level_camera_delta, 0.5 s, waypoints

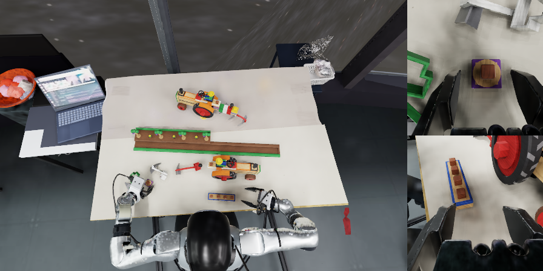R 173 981 97, -89 34 31, 33 0 94, 53. L -292 1012 153, 31 74 59, 88 0 -47, 53. Camera 1031, -2 93 37, 100 2 0

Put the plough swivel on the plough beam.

R500500500500500500501 L501502501500500499464
